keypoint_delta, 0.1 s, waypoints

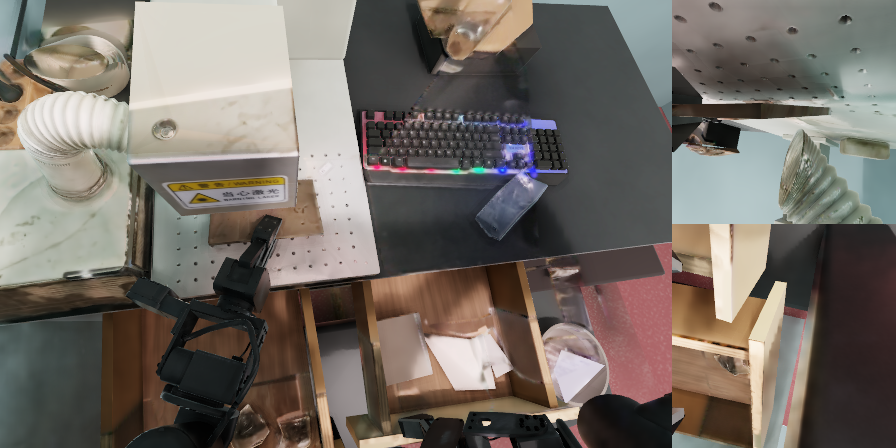R 149 524 -184, -67 73 -13, -66 -67 -34, 93. L -36 460 134, 29 23 93, -4 -97 25, 7. Camera 497, 13 95 30, 99 -14 0

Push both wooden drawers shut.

R496503487497500491501496492 L499500500500507498500494502
